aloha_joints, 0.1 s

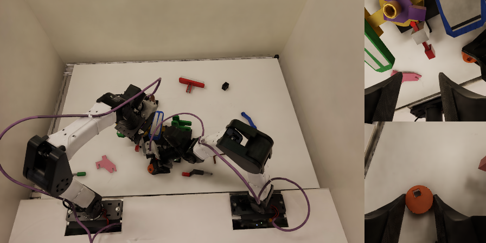R joints 55 110 47 23 -41 -27, 156 94 25, -21 85 -48, 97 22 -3, 40. L joints -32 90 71 -59 -1 6, 249 162 125, 19 -10 -98, -62 -79 -4, 54. Camera -169 -24 945, 51 -1 -86, -4 -100 -1
[-0.554, 1.568, 1.242, -1.034, -0.013, 0.113, 0.66, 0.963, 1.919, 0.817, 0.409, -0.714, -0.468, 0.48]

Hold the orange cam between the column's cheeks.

[-0.554, 1.568, 1.242, -1.034, -0.013, 0.113, 0.67, 0.882, 1.725, 0.854, -0.027, -1.000, -0.487, 0.34]
